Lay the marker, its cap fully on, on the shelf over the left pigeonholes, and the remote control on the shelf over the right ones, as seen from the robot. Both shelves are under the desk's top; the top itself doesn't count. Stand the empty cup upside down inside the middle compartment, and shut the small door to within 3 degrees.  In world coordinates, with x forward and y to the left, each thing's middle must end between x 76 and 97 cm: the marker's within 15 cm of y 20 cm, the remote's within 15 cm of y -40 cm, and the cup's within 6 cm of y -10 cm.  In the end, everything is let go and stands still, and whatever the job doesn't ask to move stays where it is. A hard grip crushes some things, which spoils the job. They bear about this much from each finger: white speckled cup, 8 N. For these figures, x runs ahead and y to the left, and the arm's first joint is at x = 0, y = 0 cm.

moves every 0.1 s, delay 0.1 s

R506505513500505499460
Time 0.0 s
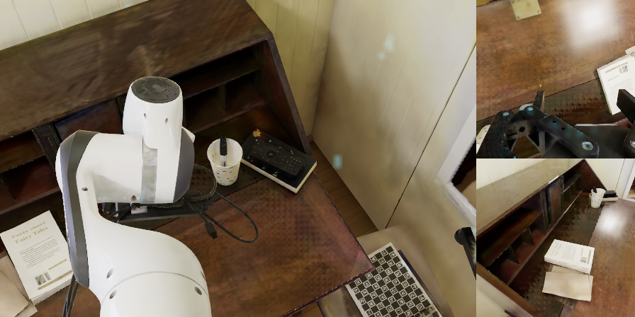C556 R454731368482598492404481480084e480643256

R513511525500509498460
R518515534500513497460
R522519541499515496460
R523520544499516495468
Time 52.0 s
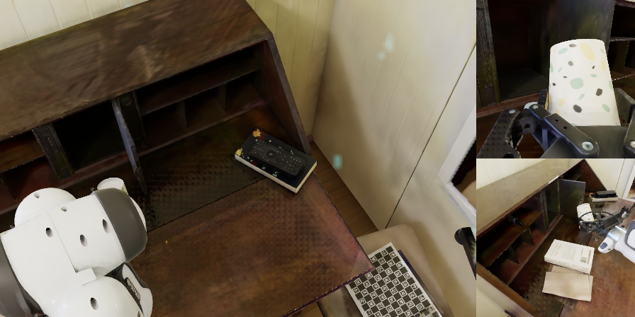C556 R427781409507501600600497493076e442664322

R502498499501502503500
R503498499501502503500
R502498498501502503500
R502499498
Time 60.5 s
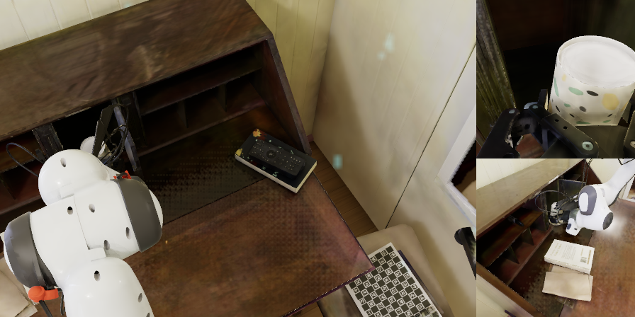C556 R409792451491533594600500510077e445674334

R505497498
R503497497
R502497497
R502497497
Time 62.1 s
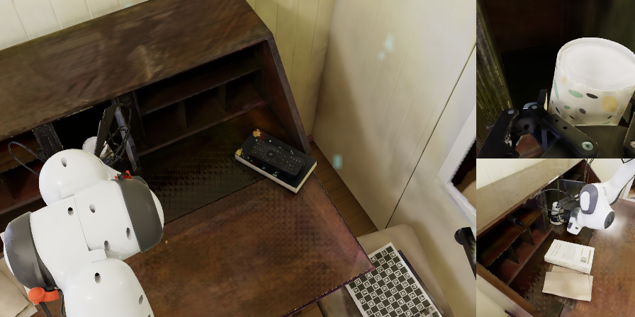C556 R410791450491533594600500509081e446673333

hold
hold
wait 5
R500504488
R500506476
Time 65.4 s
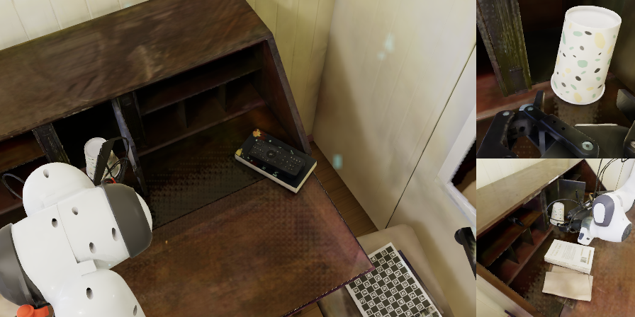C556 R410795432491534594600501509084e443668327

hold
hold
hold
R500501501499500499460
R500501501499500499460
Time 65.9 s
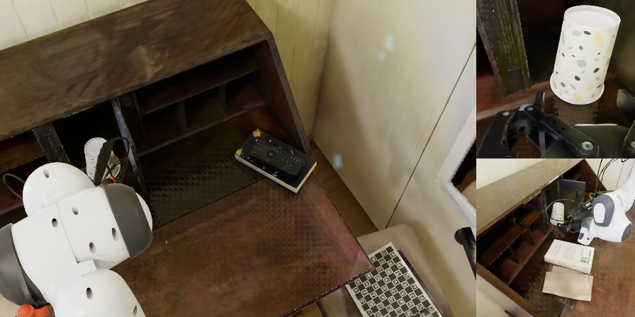C556 R410795432491534594600501509083e443668327

R500501501499500499460
R500501501499500499460
R500501501499500499460
R499501501499500499467
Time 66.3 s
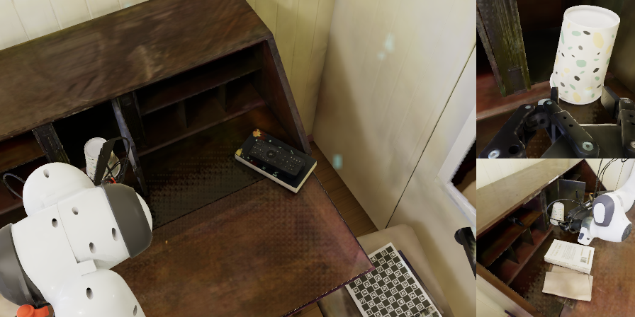C556 R410795432491534594600501509048e443668327

R499501501499500499477
R499501501499500499486
hold
hold
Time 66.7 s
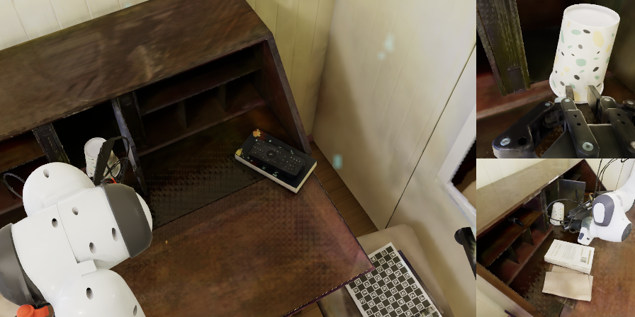C556 R410795432492534593600500509020e443668327

hold
hold
hold
hold
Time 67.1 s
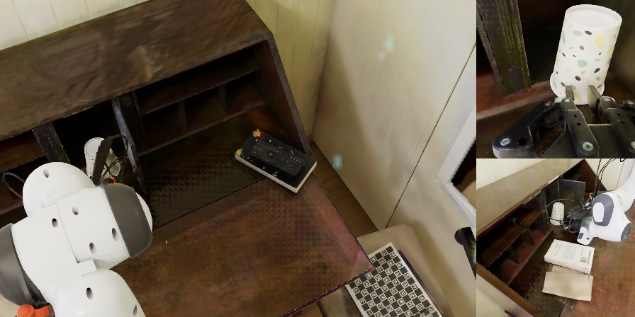C556 R410795432492535593600500509020e443668327

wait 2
R503502507500498500500
R506503513500496500500
R505504521500496500500
R502504528500496501500
R498506531500497501500
R493507532500497501500
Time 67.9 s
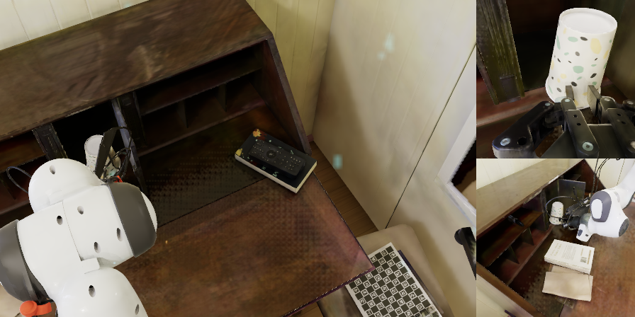C556 R412794437491535593599499510020e444669329

R492508532500497501500
R491508533
R493508532e492521514
R494508529e491520512
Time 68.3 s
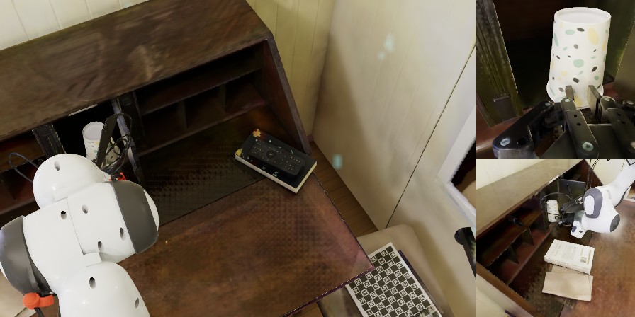C556 R410794445490535593599501510020e444672331

R495508525
R493508516501497499500
R492508513501497499500
R493508511501497499500
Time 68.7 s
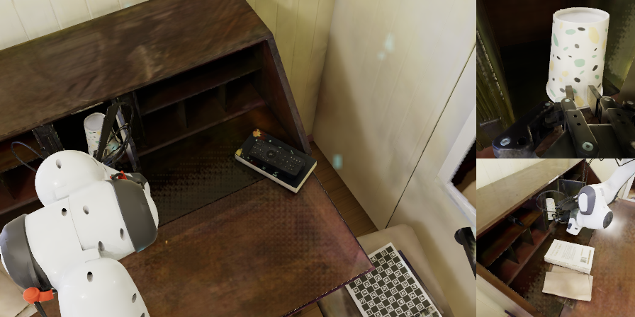C556 R410794452490535593599501510020e443675334

R493508511501497499500
R495507512
R495507512
R495507511
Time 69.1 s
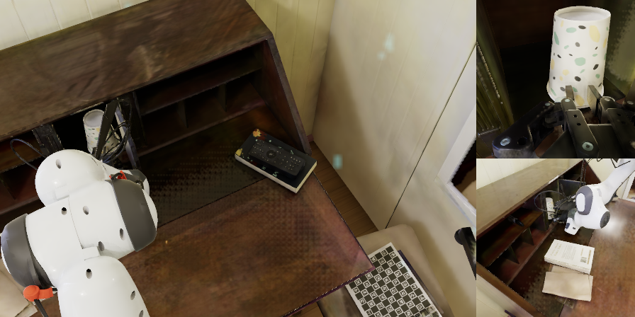C556 R409794455490534593599501510020e443677335

R496507508
R496507505
R497507503
R497507502
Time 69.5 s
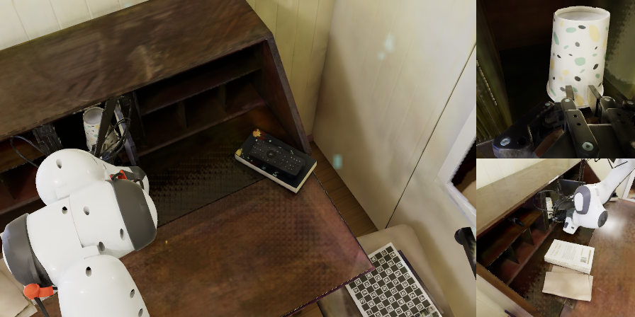C556 R408794457490534593599501511020e442679336

R498507501
R498506501
R498506501
R498504501
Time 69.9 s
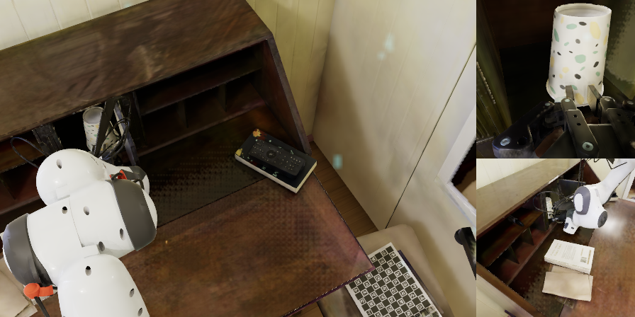C556 R408795457489534593599500512020e442679336

R498502501
R498500500
hold
hold
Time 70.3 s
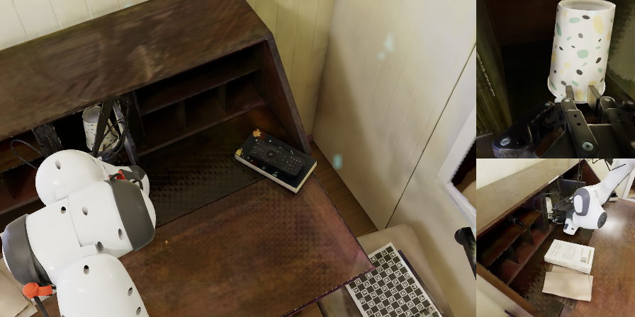C556 R408796457488534593599499513020e442680336

hold
hold
hold
hold
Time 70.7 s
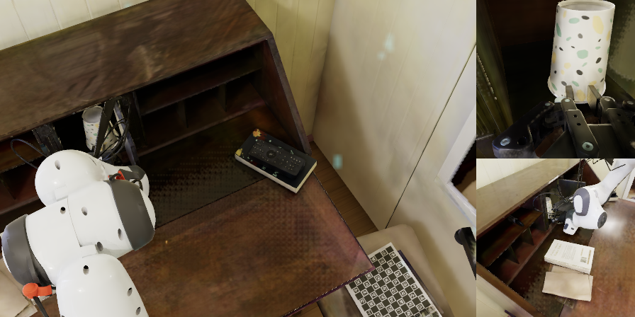C556 R408796457488534593599500513020e441680336

hold
R504496485
R507493471
R510489457
R509486463
R514482460500502500500
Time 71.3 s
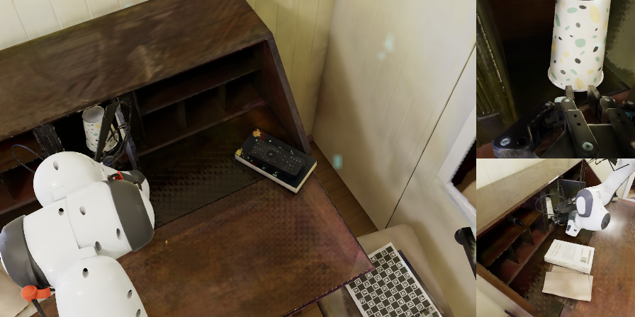C556 R408797453488536593599500513020e441678335

R520480458500504500500
R525479454499506500500
R531478452498509500500
R535477452498511500500
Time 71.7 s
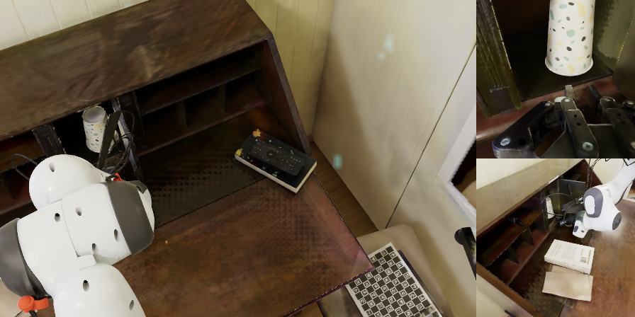C556 R412795441489539591599501511020e443671330

R537476453497512500500
R529479465499509499500
R530479465498509498500
R532480463498509497500
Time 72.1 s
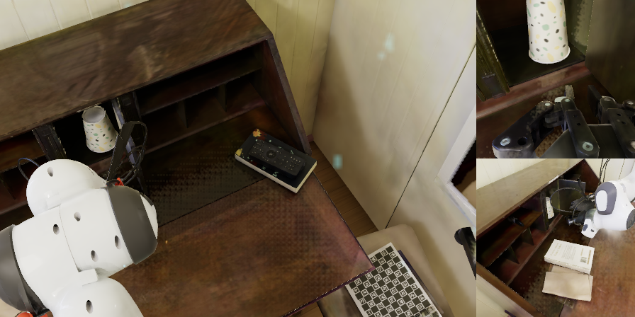C556 R420792431496543590600503503020e446663323

R535481459496511497500
R527483467497508497500
R529481466497508497500
R531481465496508497500
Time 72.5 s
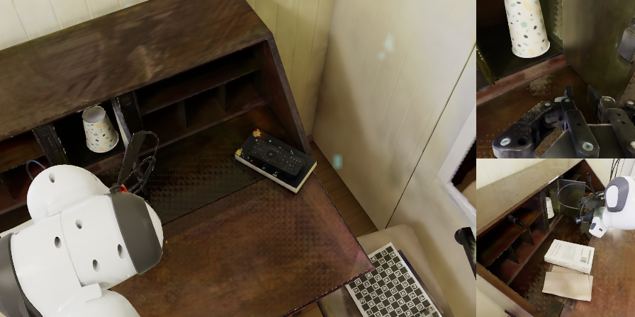C556 R427790422503546589600504494020e449657317

R535482462495509497500
R542482470495508497500
R548482479496507497500
R544484488497505496500
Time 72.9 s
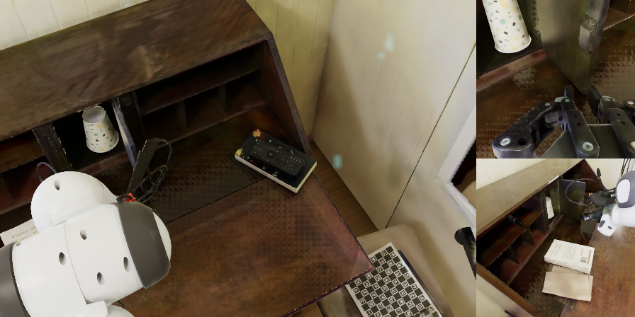C556 R436787414509550586599504487020e452653312

R543487502498504496500
R541490514498501497500
R533492517499500497500
R519493529
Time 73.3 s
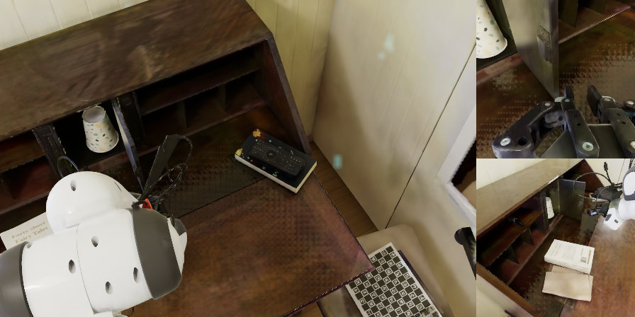C556 R448785414514551585598502483020e456651310

R504495538
R496498532
R485502526
R477504518498498497500
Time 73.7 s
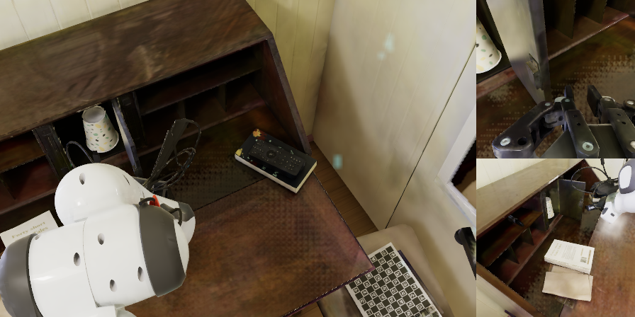C556 R450783422514551585598503482020e456652312

R465503508499497497500
R455502500500496497500
R458501496500496497500
R457500499501495497500
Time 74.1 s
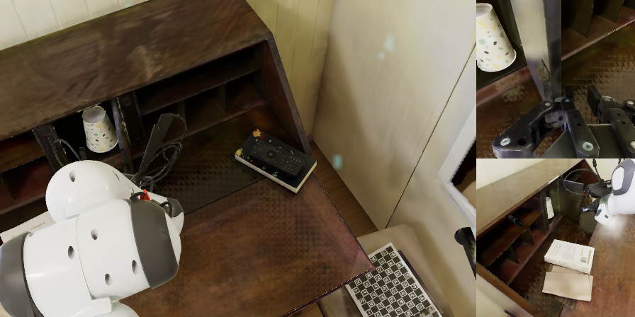C556 R440784424511551585599503486020e454654314

R459499504503495496500
R461498507504495496500
R459499513504495496500
R458500518504495496500
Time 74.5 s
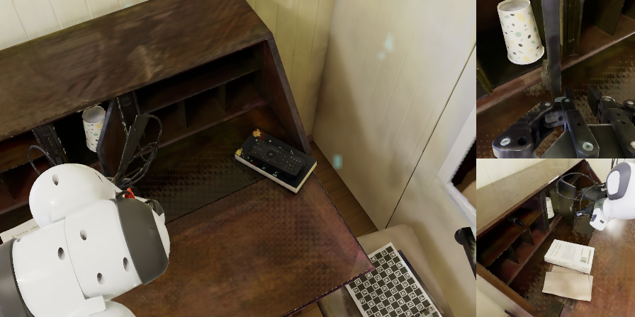C556 R427784423504550586600504493020e450655314

R460500522505495496500
R461500528505495496500
R465501531505495496500
R468501531504495496500
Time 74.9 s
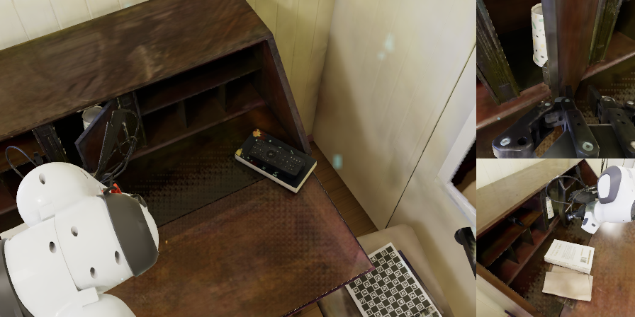C556 R415784428499548588600503499020e447658317

R476502527503496496500
R480503524503496497500
R484503522502497497500
R486502520501497497500
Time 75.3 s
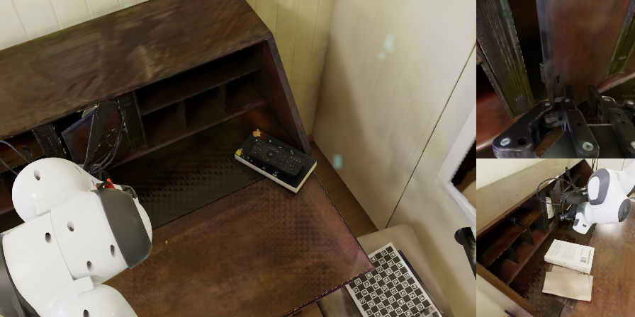C556 R408784435496545589600503503020e444661321

R487502517501497497500
R489502515500497497500
R492502510500498497500
R493502509500498497500
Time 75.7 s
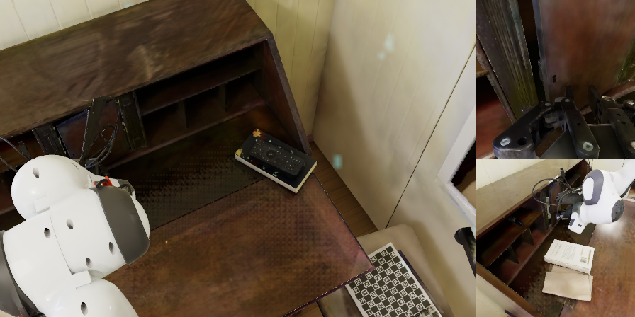C556 R406783439495544590600503504020e443664323

R494502509499498497500
R493502510499499497500
R494502511499499497500
R496503509
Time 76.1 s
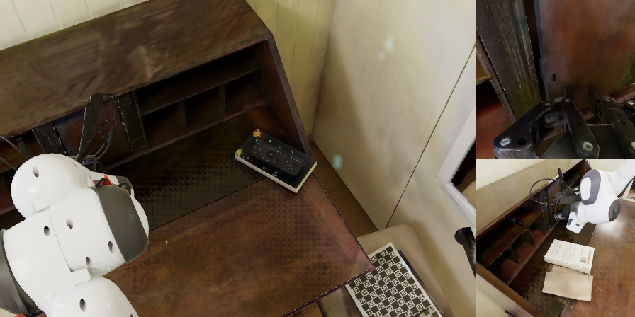C556 R404783441494543590600502505020e442665324

R498503506
R499504504
R500503503
R500503503
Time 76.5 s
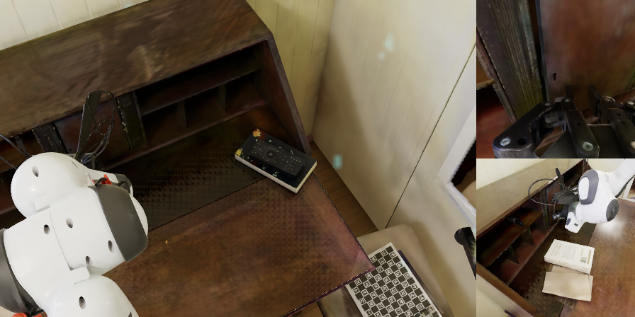C556 R403783442494543590600502506020e442666324

R500502503
R501502502
R501502502
R501501502
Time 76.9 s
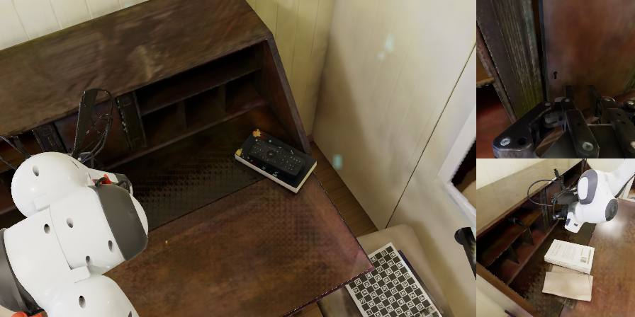C556 R403784443494544590600500506020e442666325

hold
hold
hold
hold
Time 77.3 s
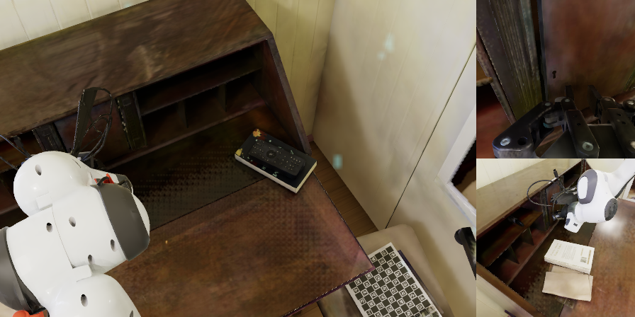C556 R403784443495545589600500506020e442666325

hold
R508493490496505503540
R516487479492511506540
R516485477492511505540
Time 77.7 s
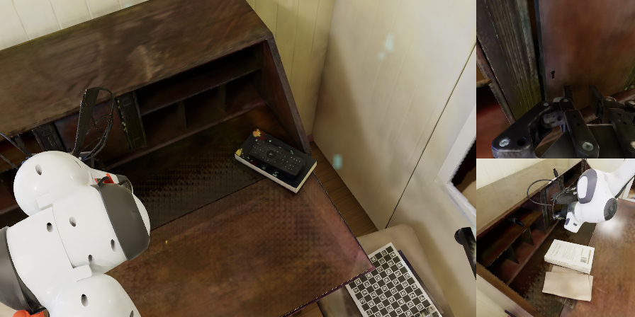C556 R404784442497546589600501503027e443666325

R524479470490512506540
R532477463488514506540
R532480465489512505535
R538479464489513505526
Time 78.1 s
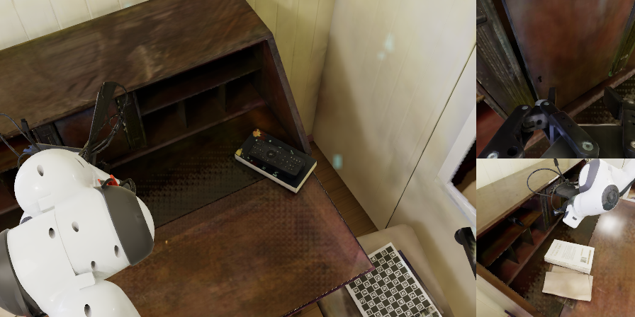C556 R407782439504554584599507491058e445662322

R543480462488515506517
R538485466489513505508
R542485466488514505500
R545485466487515506500
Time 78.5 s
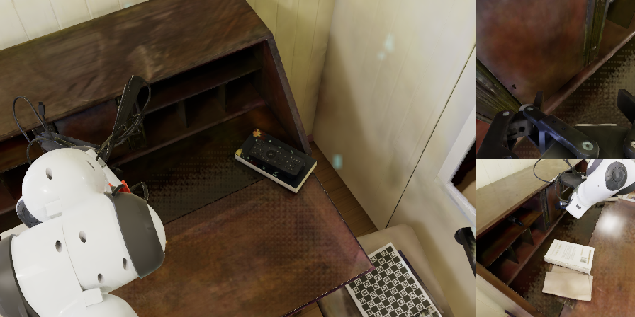C556 R416776433512565576596512475084e450656316

R539489469489512505500
R543489469489513506500
R547490468488514507500
R540493471489512506500
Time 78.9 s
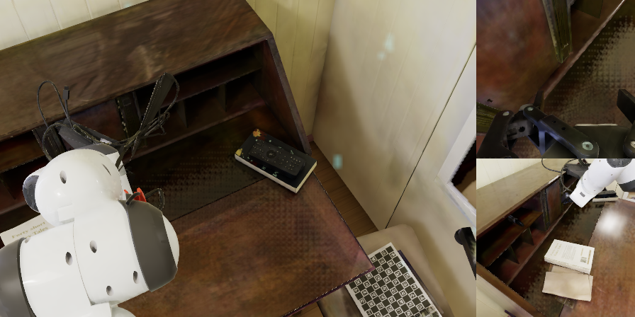C556 R426773429517573566590515460084e454652312

R543492471489513507500
R546493471488514508500
R539495473490511506500
R542496473490512508500
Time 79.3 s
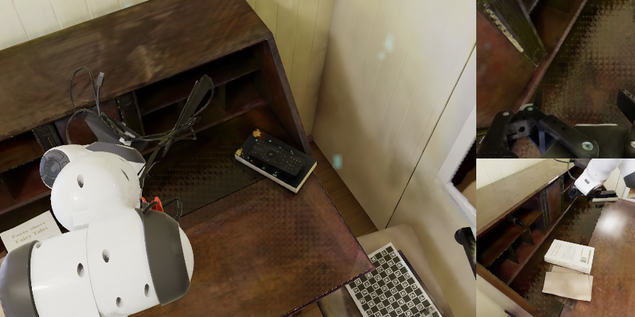C556 R438770427519581555583517446084e459650308

R543497473489513509500
R536499474490511508500
R538499475490512509500
R540500475489513510500
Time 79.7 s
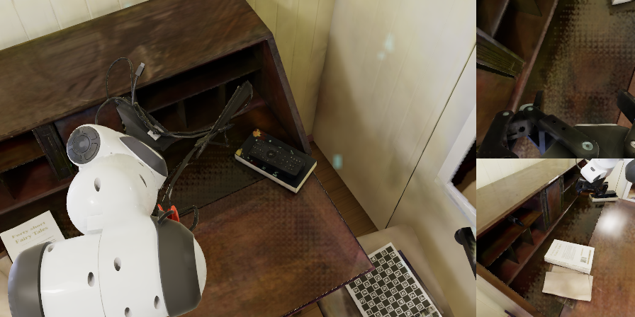C556 R450769425518587546573519435084e462648305

R533501475491511508500
R538502476490511509500
R540503475489513510500
R532504475490511509500
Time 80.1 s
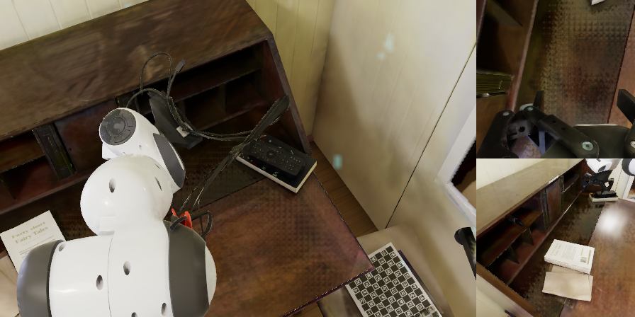C556 R459768425513591540564522427084e465647304

R535503477490512510500
R535503479489512512500
R528503481490510510500
R531503484490511512500
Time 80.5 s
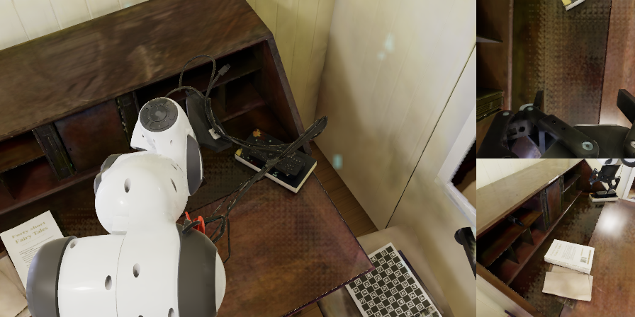C556 R473768424506595532549525417084e468647304

R532505486490512514500
R524507487491510512500
R528509490492510514500
R530511492492511516500
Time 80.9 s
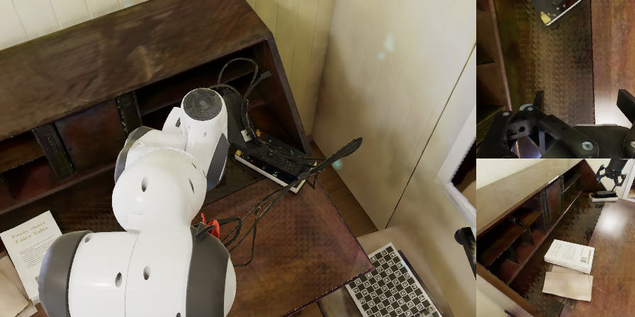C556 R484768423498596527536526410084e471648305

R522511491492509514500
R527511494492510515500
R527511495492511517500
R520510495493509515500
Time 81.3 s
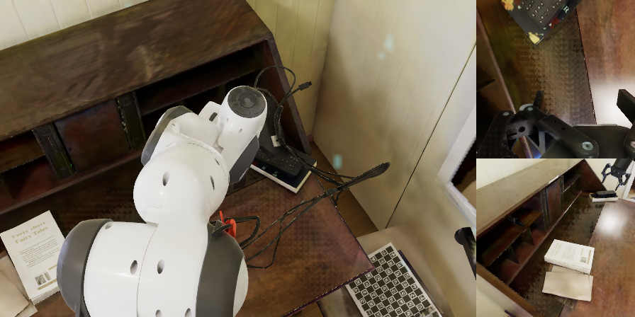C556 R494769424489596526523527407084e474649308

R524511497493510516500
R526512498493511518500
R519510497494509516500
R524511499494510517500
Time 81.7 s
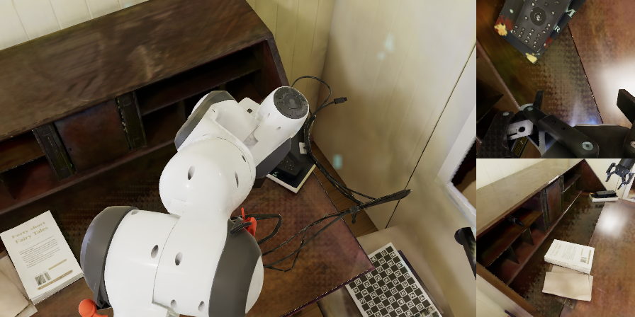C556 R504770425478594525507527404084e479652312

R526512500493511519500
R519511499494509516500
R523512501494510517500
R525513502494511519500
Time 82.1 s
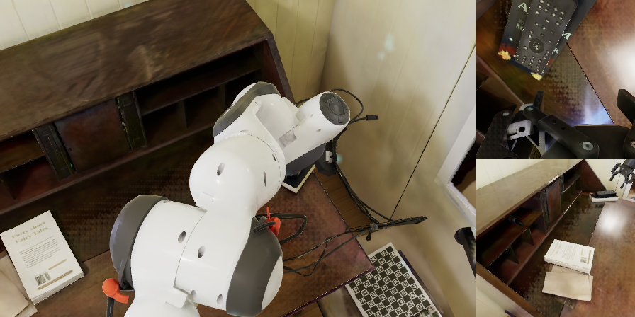C556 R515772427467591527492525404084e486657317

R518511501494508516500
R523512502493510518500
R525513504493512519500
R518511503493510517500e520527518
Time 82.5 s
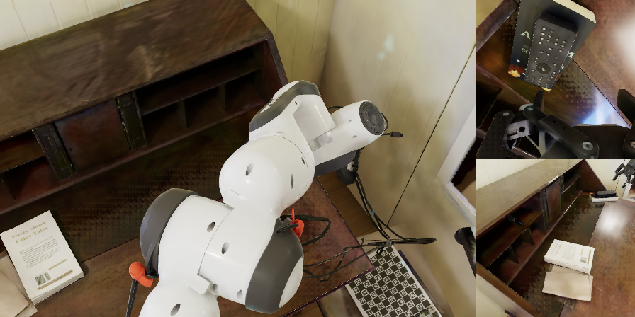C556 R526775429457585530477521405084e494663322

R520512503493511518500e523530518
R518512504492510517500
R517511504492510517500
R510509501493507513500
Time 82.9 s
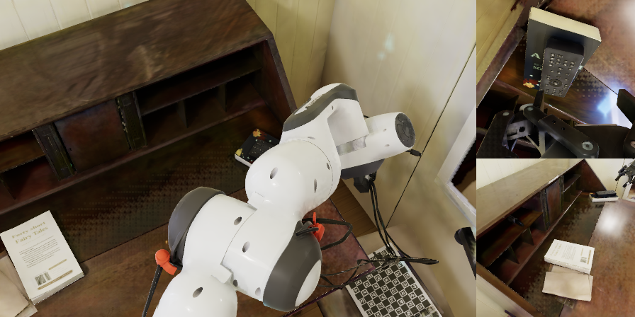C556 R535777432449579534464516408084e501671326

R507509500493506512500
R503508499493505511500
R501506499493505511500
R501506498494504510500
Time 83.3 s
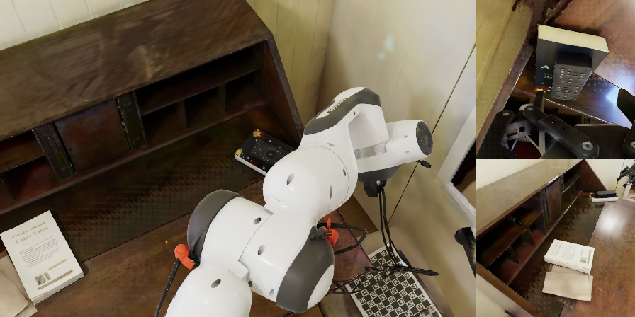C556 R542779434444575537456511411084e507678328

R499506496494504510500
R498506496494503509500
R497506495494503509500
R496505496494503509500
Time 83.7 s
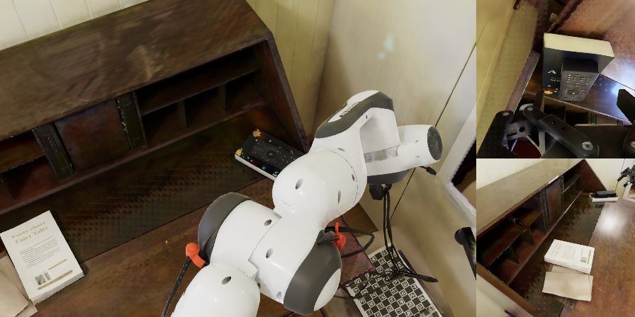C556 R545780435442572539452509413084e510682329

R494504495494502508500
R491504494494501507500
R488503494494500506500
R486502493494500506500
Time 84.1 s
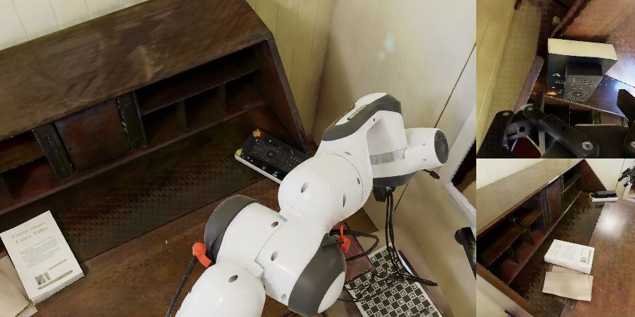C556 R548780435441571540450507414084e512684329

R486502493494500506500
R486502492494500506500
R489503493495500504500
R493503495497500502500
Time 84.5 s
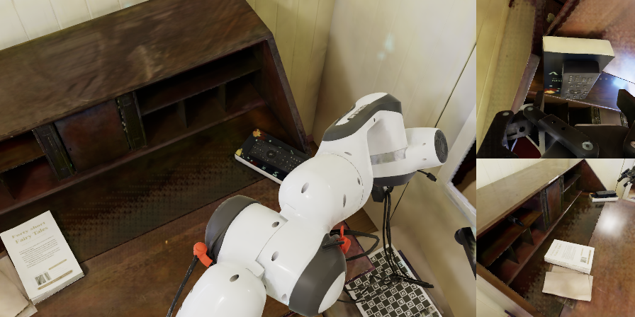C556 R546780435439569539449503414084e512685329

R496502496
R498501497
R498501498
R499501498
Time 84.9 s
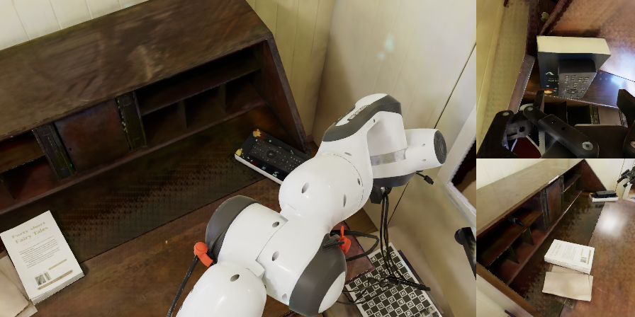C556 R544781434437569537449500414084e512685330

R499501498
R499501498
R499501498
R500501497
R500500497
R501500498
R501499498
R501499499
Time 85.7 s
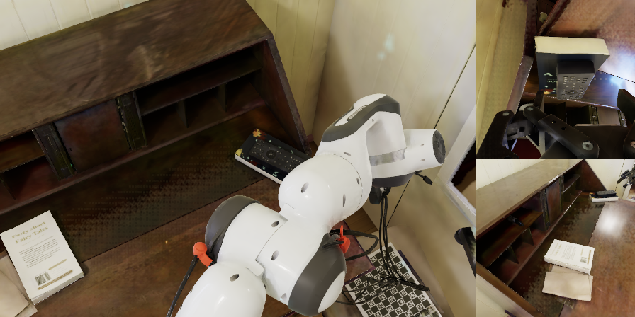C556 R544781434437569537449500414084e512685330

R501498499
hold
hold
hold
